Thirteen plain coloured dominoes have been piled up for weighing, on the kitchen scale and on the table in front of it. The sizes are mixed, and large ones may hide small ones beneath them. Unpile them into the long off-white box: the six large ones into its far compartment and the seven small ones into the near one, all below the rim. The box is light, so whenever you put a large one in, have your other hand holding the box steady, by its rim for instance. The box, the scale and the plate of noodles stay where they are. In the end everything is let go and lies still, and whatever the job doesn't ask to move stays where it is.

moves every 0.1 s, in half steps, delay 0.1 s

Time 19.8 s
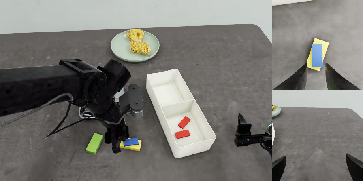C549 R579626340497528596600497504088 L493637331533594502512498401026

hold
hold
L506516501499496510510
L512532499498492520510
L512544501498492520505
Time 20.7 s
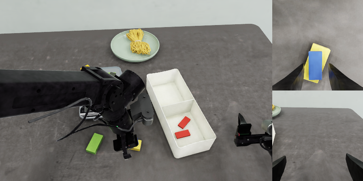C549 R579626340497528596600497504088 L496645331524597501516497401035

L498508504
L496504502
L498504502
L498504504
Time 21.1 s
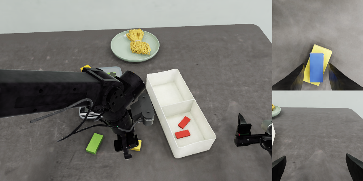C549 R579626340497528596600497504088 L496646331524597501516498401035

L498502504
hold
hold
hold
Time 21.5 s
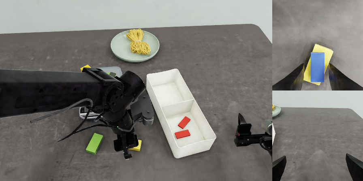C549 R579626340497528596600497504088 L496646332523597502517498401035

L500500500500500500465
L500500500500500500465
L500500500500500500481
L500500500500500500483
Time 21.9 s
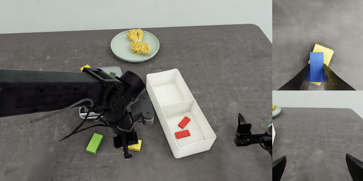C549 R579626340497528596600497504088 L496646332523597502517498401018

L500500500500500500483
L500500500500500500483
L500486500
L500472500
L518452502498500500490
L534438504496502500490
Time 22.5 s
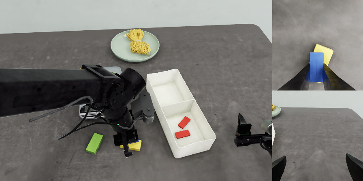C549 R579626340497528596600497504088 L497641333523597503517499401018

L568436507490504497490
L590440508484504496490
L606448503483506494490
L606452501480506496490
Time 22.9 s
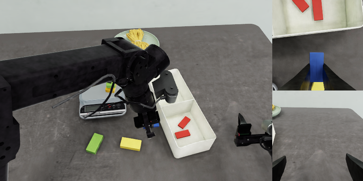C549 R579626340497528596600497504088 L515628337527596498514494401018

L595482496482504498490
L583510491482504498490
L574548486484504498490
L568574483486504498490
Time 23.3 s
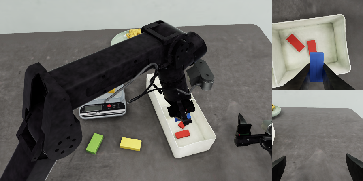C549 R579626340497528596600497504088 L534629338530595489510485402018

L552584482490502499490
L540582484494500497490
L529560491
L521542496
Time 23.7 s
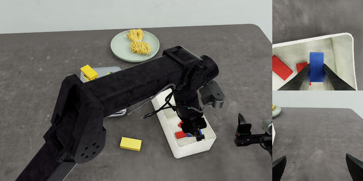C549 R579626340497528596600497504088 L541644335529594485510481402018

L512524497
L508516497
L504510496
L502508496
